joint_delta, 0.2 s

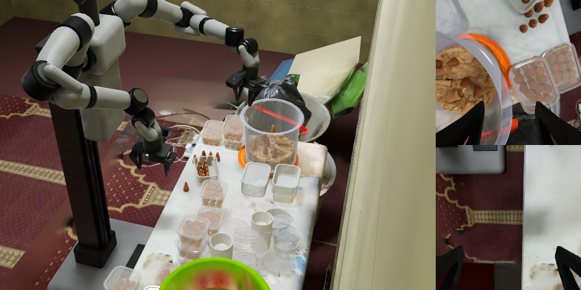R joints -65 79 -89 -137 1 49 -50, 261 -215 164, -6 0 -100, 100 -1 -6, 89. L joints -36 50 -30 -116 -19 18 -97, 457 154 232, -11 -18 -98, -93 36 4, 49. Camera 846 -1446 1274, -23 76 -60, 96 29 0

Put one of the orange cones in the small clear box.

R497499503499499500501500 L440378494639451598491491
